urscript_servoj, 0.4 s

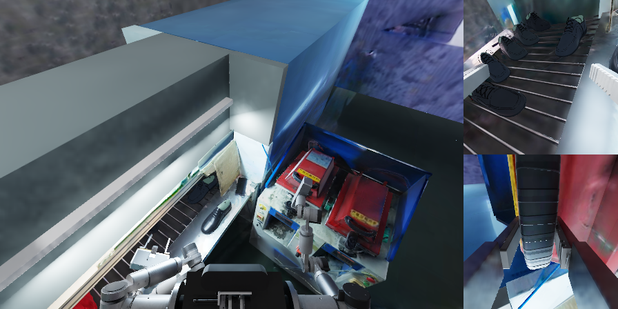R joints 137 -89 -93 -103 -21 87 110, 596 -404 333, 83 -37 -42, -35 26 -90, 26. L joints -125 -128 -38 -124 127 -110 -47, 331 401 174, 94 -1 -35, -12 -95 -29, 92. Camera -52 8 1267, 68 0 -73, 0 -100 0
servoj([2.3837, -1.5453, -1.6169, -1.7895, -0.3686, 1.5245, 1.9261]) # right
rq_move(183) # right
servoj([-2.1880, -2.2343, -0.6663, -2.1712, 2.2191, -1.9132, -0.8123]) # left
rq_move(0) # left

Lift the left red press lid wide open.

servoj([2.3669, -1.5374, -1.6224, -1.7894, -0.3566, 1.5470, 1.9362]) # right
rq_move(255) # right
